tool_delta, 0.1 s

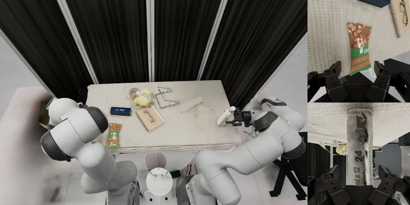R 524 1076 605, -97 23 11, -12 1 -99, 75. L -391 1047 513, 53 85 -2, 85 -53 -2, 64. Camera 1185, 0 83 56, 100 0 0

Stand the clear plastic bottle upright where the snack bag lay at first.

R499500462500500501509 L500500500500500500501
